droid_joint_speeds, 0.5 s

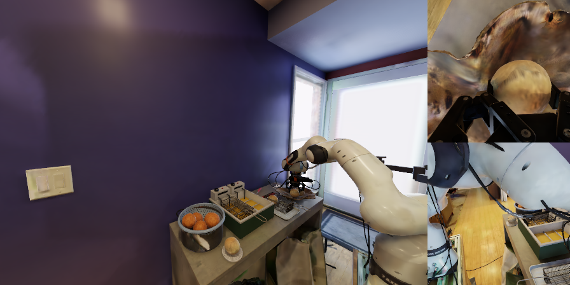R joints -39 50 -16 -80 16 128 7, 456 -566 52, 0 1 -100, 91 41 0, 67. Camera 135 714 637, 70 -70 -12, -71 -71 -1

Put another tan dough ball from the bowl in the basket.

[0.15, -0.46, 0.01, -0.42, -0.14, 0.00, -0.33, 0.69]
